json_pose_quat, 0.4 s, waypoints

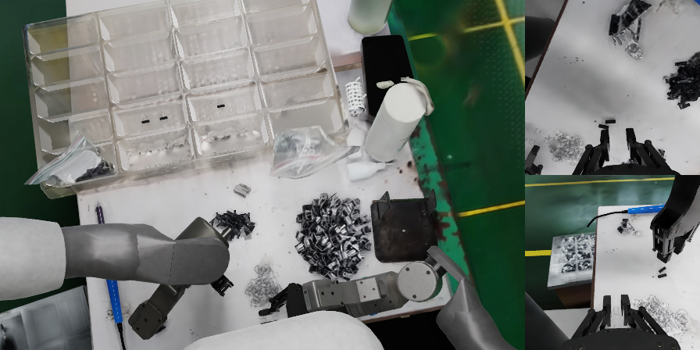R 179 -4 33, 0 93 -37, 100 0 0, 12. L 263 74 38, 1 0 -100, 82 58 1, 21. Camera 105 17 1117, 28 -5 -96, -19 -98 0
{"right": {"position": [0.179, -0.004, 0.033], "rotation": [0.396, -0.586, -0.586, -0.396], "gripper": 0.012}, "left": {"position": [0.263, 0.074, 0.038], "rotation": [0.005, 0.459, 0.888, 0.001], "gripper": 0.021}}

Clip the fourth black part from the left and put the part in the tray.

{"right": {"gripper": 0.014}, "left": {"position": [0.254, 0.073, 0.033], "rotation": [0.000, 0.471, 0.882, 0.000]}}
